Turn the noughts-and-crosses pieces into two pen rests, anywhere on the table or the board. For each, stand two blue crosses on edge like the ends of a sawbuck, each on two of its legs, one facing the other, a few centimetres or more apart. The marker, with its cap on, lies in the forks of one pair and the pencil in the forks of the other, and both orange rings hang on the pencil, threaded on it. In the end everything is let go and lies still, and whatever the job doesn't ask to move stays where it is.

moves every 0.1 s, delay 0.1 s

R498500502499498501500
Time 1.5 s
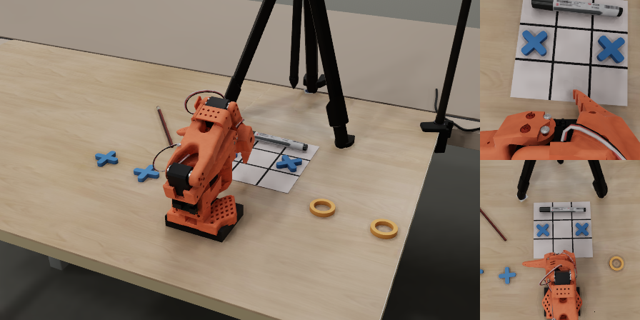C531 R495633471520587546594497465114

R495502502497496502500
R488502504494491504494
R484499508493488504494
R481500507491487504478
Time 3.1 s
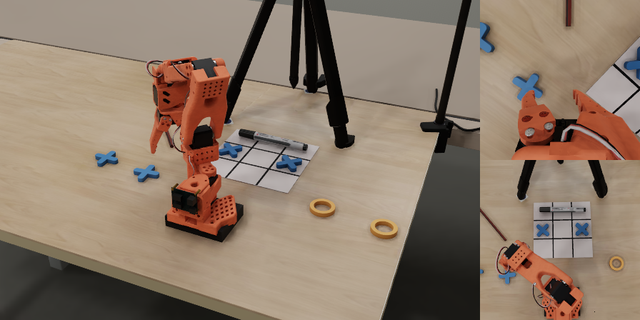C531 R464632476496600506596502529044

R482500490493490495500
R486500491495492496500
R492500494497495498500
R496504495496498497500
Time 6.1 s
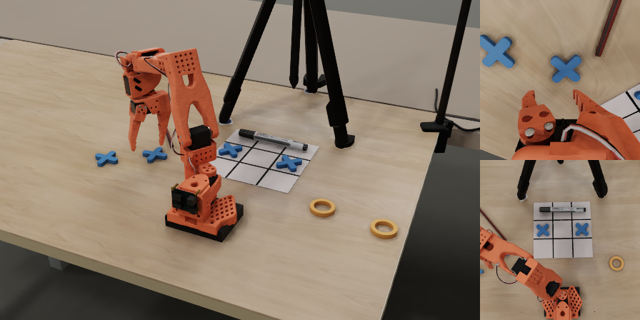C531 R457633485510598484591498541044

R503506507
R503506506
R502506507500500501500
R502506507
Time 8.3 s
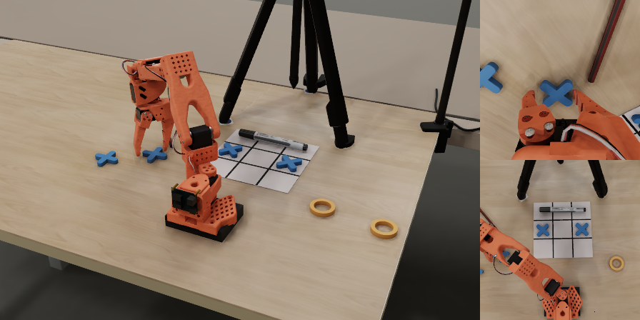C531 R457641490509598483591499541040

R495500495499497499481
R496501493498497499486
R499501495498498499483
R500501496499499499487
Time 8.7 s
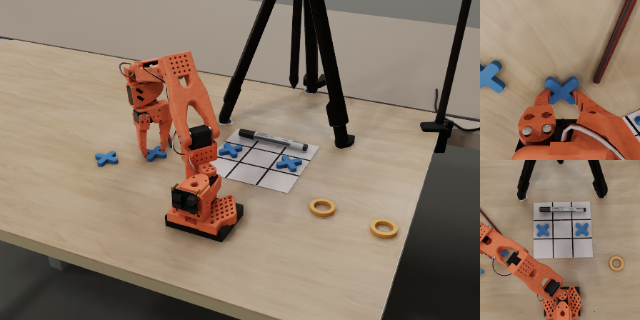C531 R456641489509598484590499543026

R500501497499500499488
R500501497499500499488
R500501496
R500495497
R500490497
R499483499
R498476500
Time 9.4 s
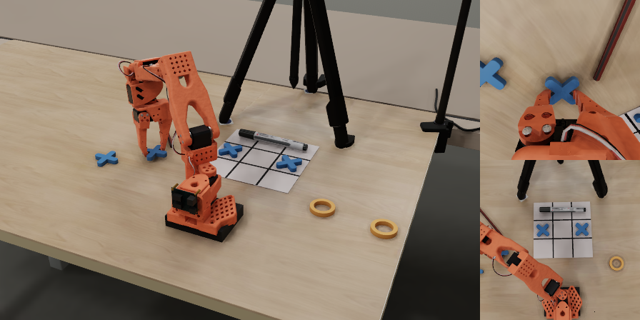C531 R457638487511597480590499544026

R498484501
R498494502
R499498501
R499498501
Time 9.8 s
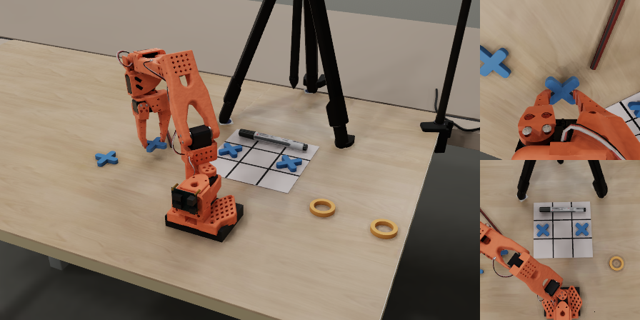C531 R457635488510598481590499544026

R498498500
R498498500
hold
hold
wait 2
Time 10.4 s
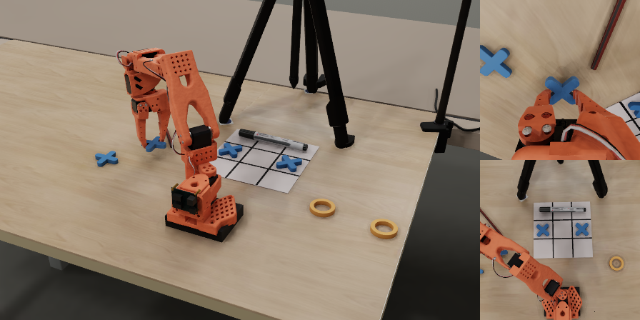C531 R456635488510598482590499544026

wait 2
R498500500502499501490
R495499500504498502490
R490499499508495505490
R486501498511492508490
R485500496512491509490
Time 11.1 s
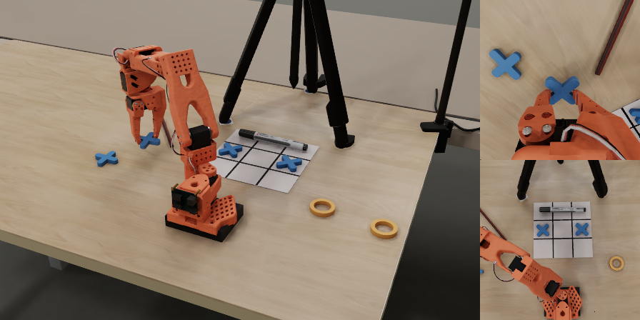C531 R452633489503600495587500550026

R484500495513492509490
R484500494512492510490
R484500494512491510490
R484499494512491511490
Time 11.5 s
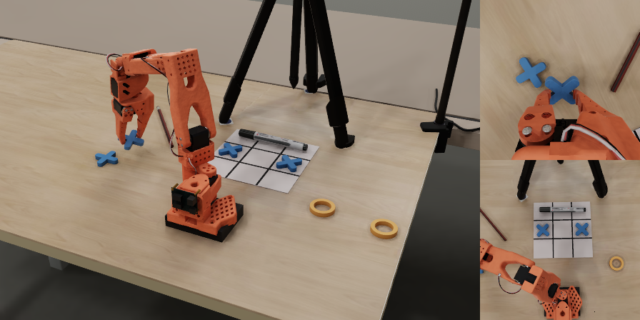C531 R444632488487598516580501560026

R484500492511491510490
R484500491511491511490
R484500491511490511490
R484500490511491511490
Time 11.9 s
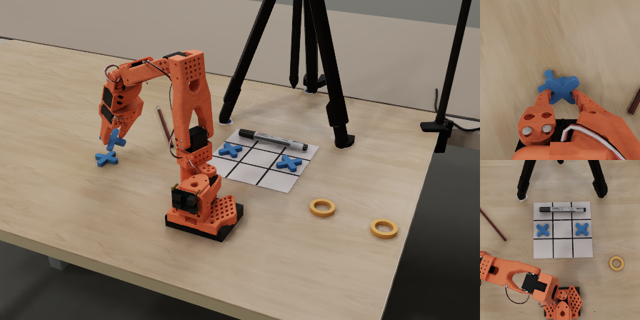C531 R436631485468589531571502570026

R484500490511491512490
R485501489510491512490
R485501488510491512490
R486501486509491512490
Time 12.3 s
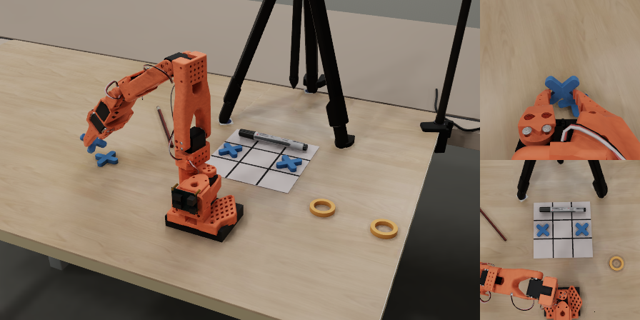C531 R428630482447574540562502579026

R486501486509491512490
R486501486509491513490
R486502485508491512490
R488504484507491511490
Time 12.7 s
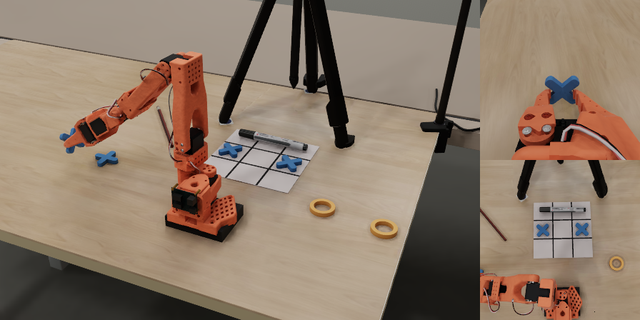C531 R420627477427553542551501586026

R488504483507491513490
R489506483507492513490
R489508484507492512490
R492515490505495508490
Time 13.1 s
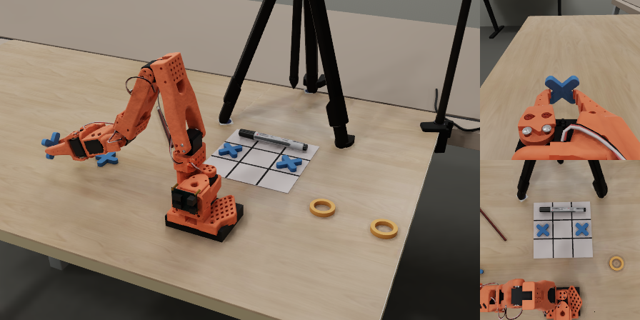C531 R414628470413531538540500592026

R496519496503498505490
R497515500503499505490
R498512500502499504490
R498510499502499503490
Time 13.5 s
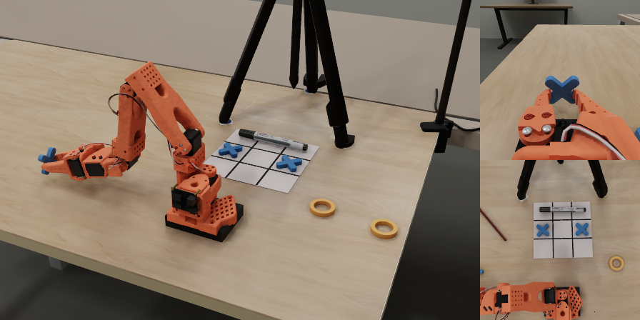C531 R412634469410522537538500593026

R499506499
R500507500
R500508500
R501509500
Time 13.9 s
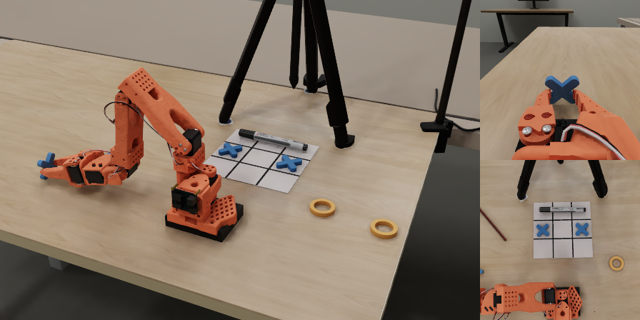C531 R411636469409520537538500593026

R501507500
R501504500
R502503500
R502503499
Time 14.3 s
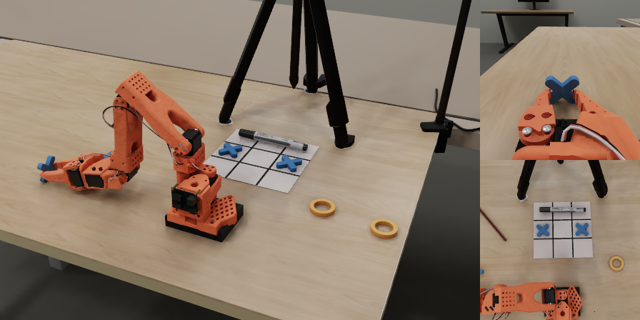C531 R411637470409519537538500593026

R502504499
R502503499
R501503500
R502503500
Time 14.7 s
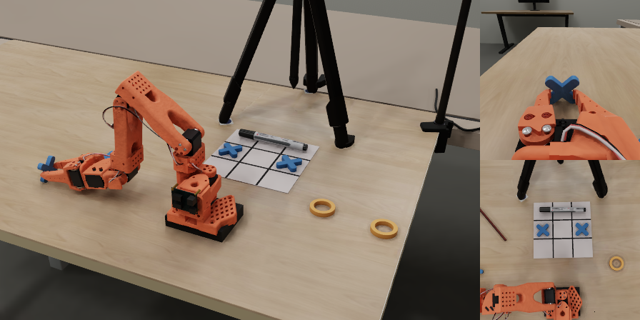C531 R411637469409519537537499593026

R501503500
R501502500
hold
hold
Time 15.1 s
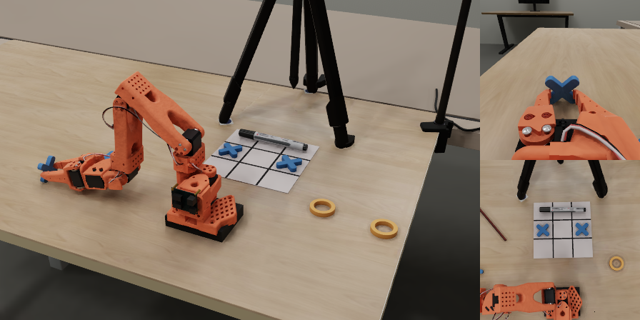C531 R411637469409518537537499593025

hold
hold
R500500500500500500514
R500500500500500501508
R501500502500501501520
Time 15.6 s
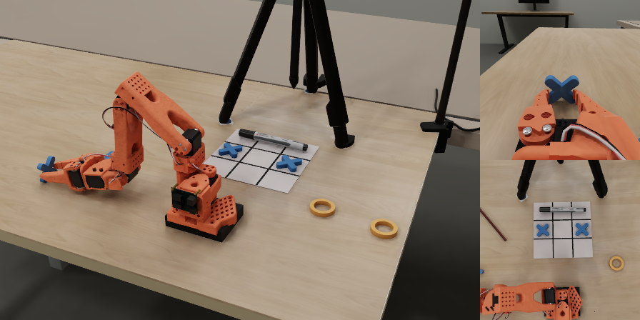C531 R411637469409518537537499593034

R502501504500502500514
R502500506500502500509
R502500506500502500500
R505499504
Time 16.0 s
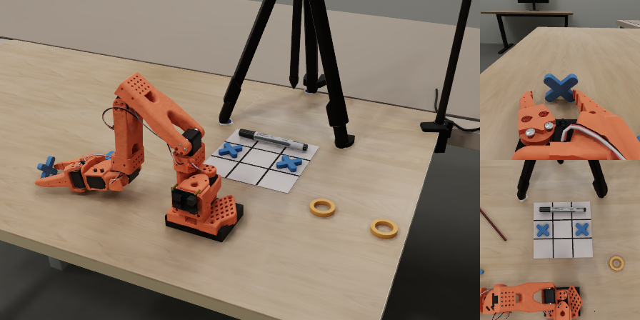C531 R412638470409519538538499592047

R507497501
R513492501498502499500
R520489501495504497500
R515484507492506495500
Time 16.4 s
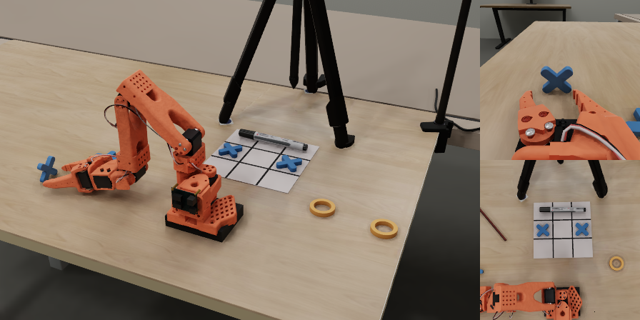C531 R417637469411524539540499592047

R510484512488508492500
R507485514487510492500
R508489513487510492500
R508492513488510492500
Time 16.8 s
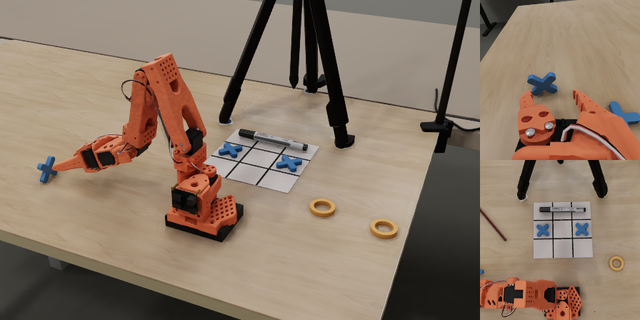C531 R421633474421545542551509586047

R508494513488510493500
R507493514488511494500
R507493514489511494500
R506492514489512494496
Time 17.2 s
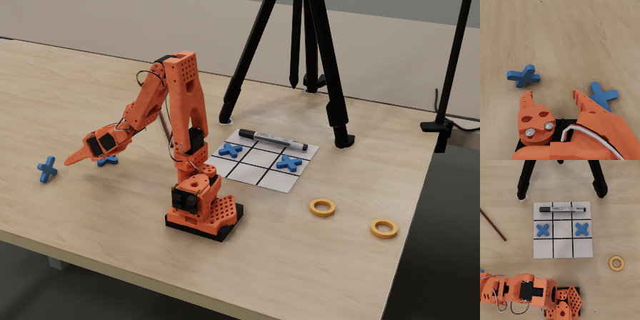C531 R427634477437566541565515575047

R507493513489512494500
R507492514490512494500
R507493513489513494500
R507493513489513494500
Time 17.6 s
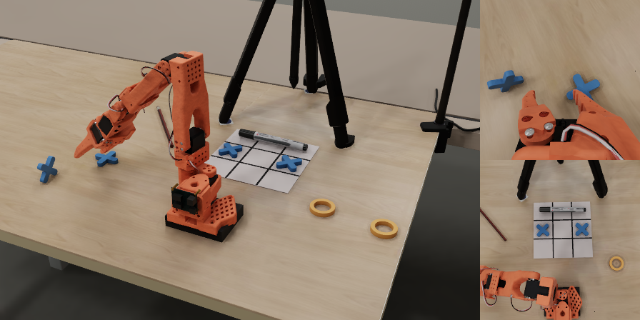C531 R431634481454581536578518560044

R507495512489513493500
R508496512489513493500
R508496511490513493500
R504495508495508497500
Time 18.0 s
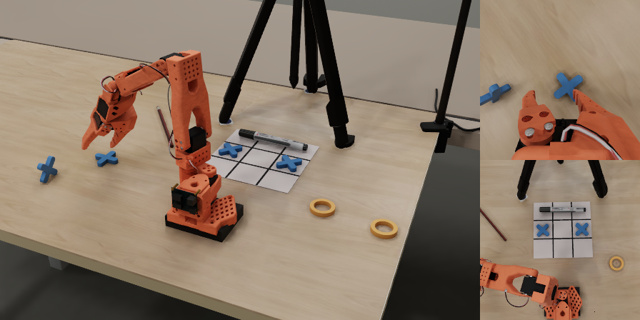C531 R434633484470592527589517542044

R501500505497505499500
R501504504497505498500
R501505504496505498500
R500504504497505498500
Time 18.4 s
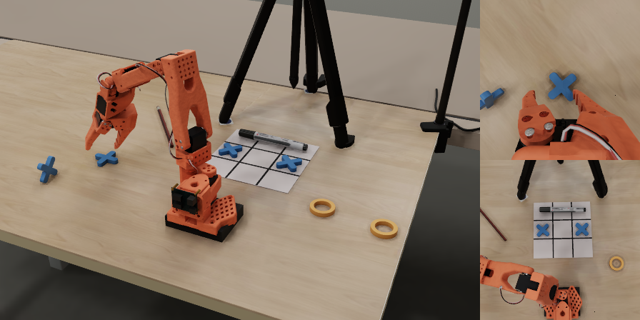C531 R435635485476594522592515537044

R500503504497505498500
R501503504497505498500
R500500504499504500500
R499498503500503501500
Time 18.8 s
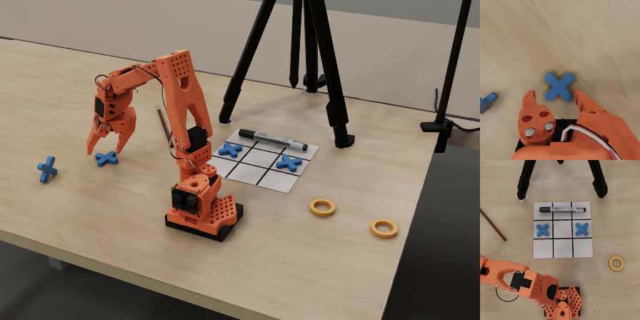C531 R436638485480596518593513533044

R499497503
R499497503
R500497503
R499497503
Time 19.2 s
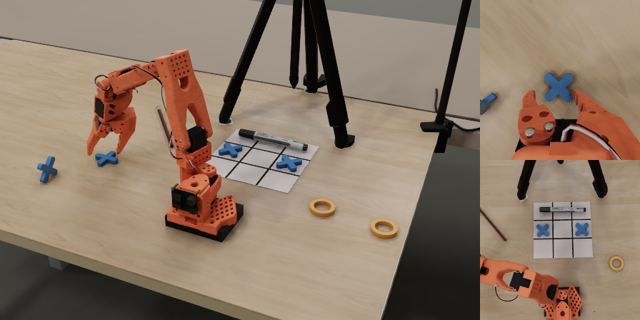C531 R435638485480596518594513533044

R500498503
R499498502
hold
hold
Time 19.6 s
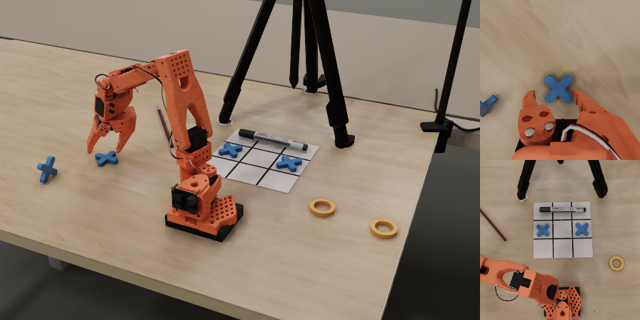C531 R435637485480596519594513532044

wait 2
R501504499
R501508499
R502511499
R502513499500501500500
R500510497499500500489
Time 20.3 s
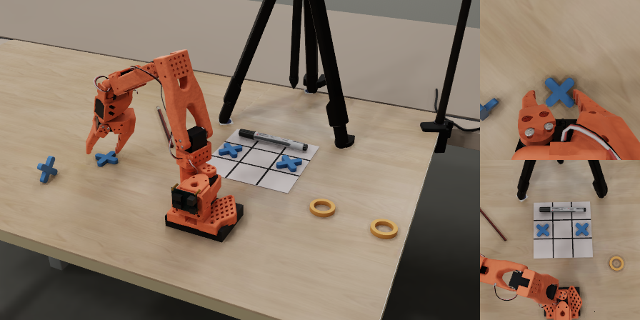C531 R435639486478595521594515531044

R498504496499498499489
R496502496499497499481
R496502496499497499487
R496502496500497500484
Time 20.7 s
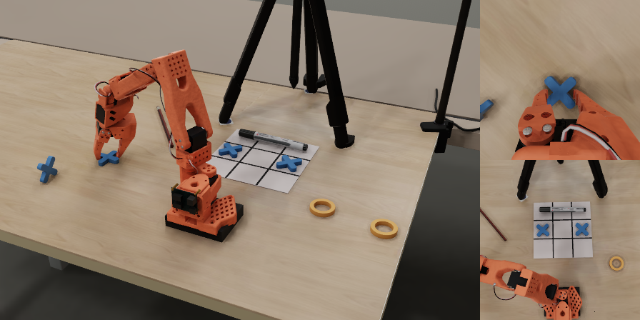C531 R434640486479596520594514532025

R498502497500498500488
R499502497499499499489
R500502497499499499489
R499502497
R499497497
R499492497
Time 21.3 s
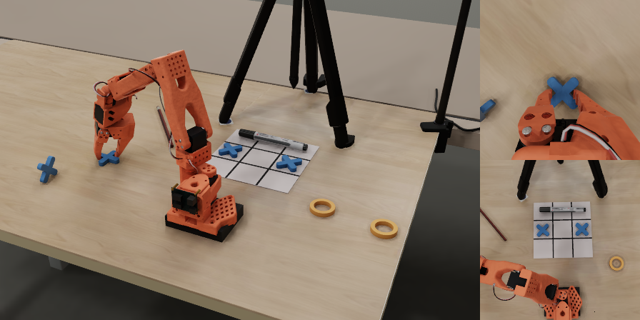C531 R434640485479596519594514533024

R500483499
R498476501
R497482502
R498493502
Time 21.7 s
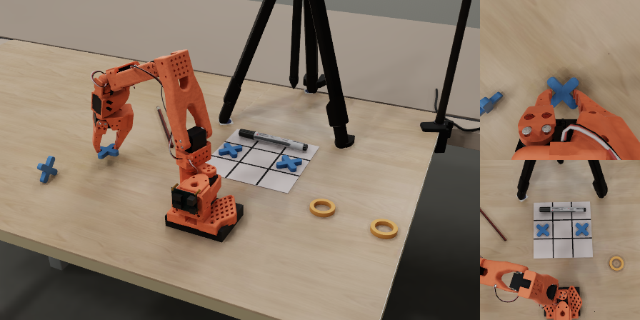C531 R434635485480596518594513533024

R499497500
R499497500
R499498501
R499498501
R500498500
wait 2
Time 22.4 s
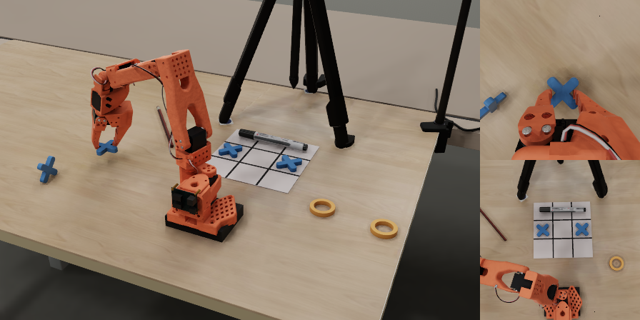C531 R434634485479596519593514533024

hold
hold
R500500499500502501490
R499500499500505503490
R498499497500510506490
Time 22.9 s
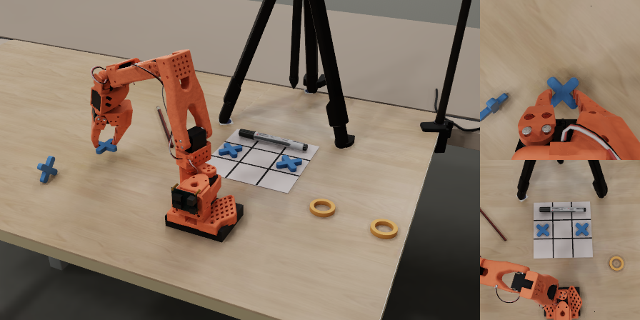C531 R434633485478595520594516530024

R498500494500513508490
R498500494499514510490
R499500493499515510490
R499499493498515511490
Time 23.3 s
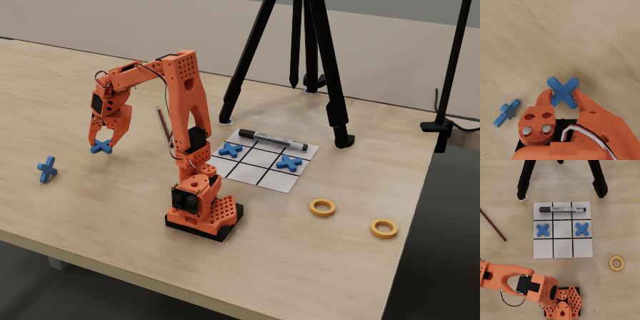C531 R432633483469592525595529509024

R498499493498514511490
R498500493497514511490
R499500494496514511490
R499500494496513512490
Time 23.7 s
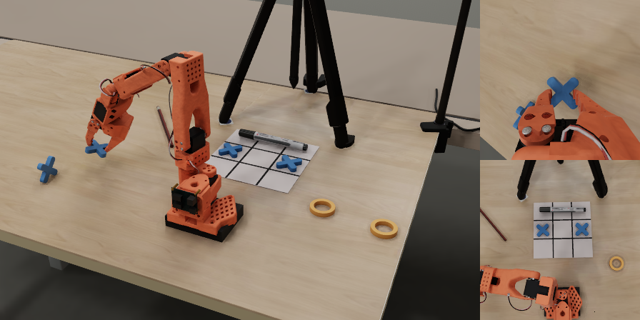C531 R431632481460587530588545487024

R499500493496513512490
R499500493495513512490
R498499493495512512490
R499499493494512512490
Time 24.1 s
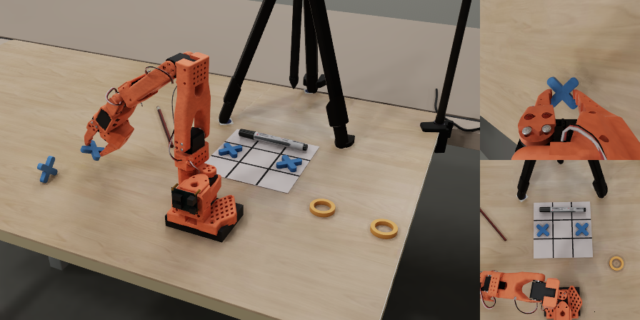C531 R430631478450580534574559467024

R500500493493512513490
R499500493493511513490
R499500493492511512490
R499499494492510513490
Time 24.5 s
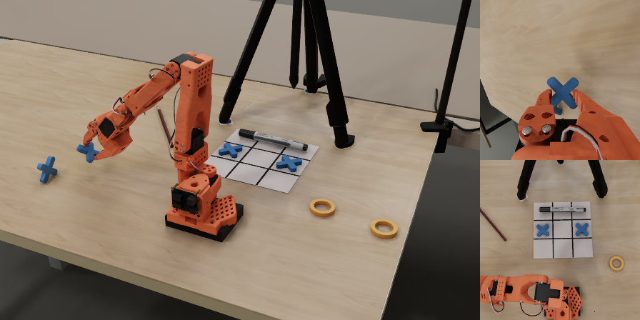C531 R429631476441573536553568449024

R500500494492510513490
R500500493491510513490
R500500493491509512490
R500500493490508512490
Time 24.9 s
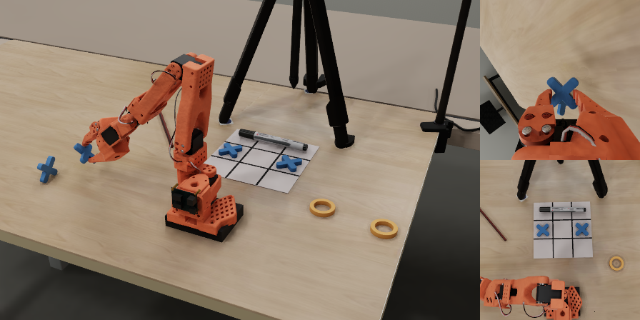C531 R428630474433564537530569434024

R500500493490508512490
R500500493489508512490
R501501493488508512490
R501501493489507512490
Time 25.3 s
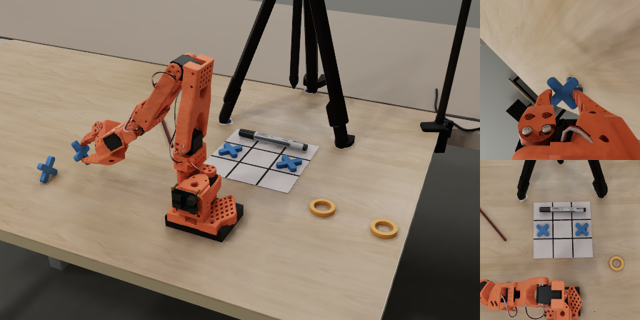C531 R427628471424554537506562422024

R502502493488506512490
R502503493487506511490
R501503493487505511490
R501502493487505511490
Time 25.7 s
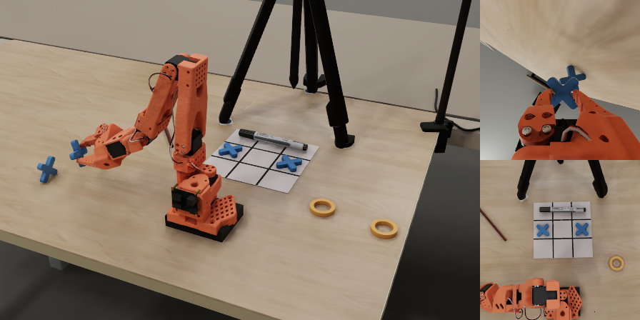C531 R427627469418543536487547413024

R502503493486505510490
R502502493486504510490
R502502493486504510490
R501505494486504511490
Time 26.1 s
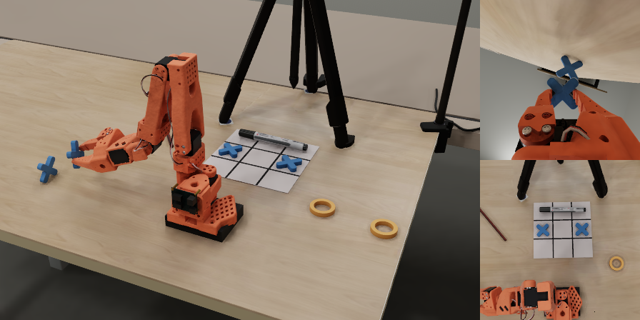C531 R426627467412534534473525407024

R501508494486503510490
R500513497489502507490
R498514499493502505490
R498513500494502503490
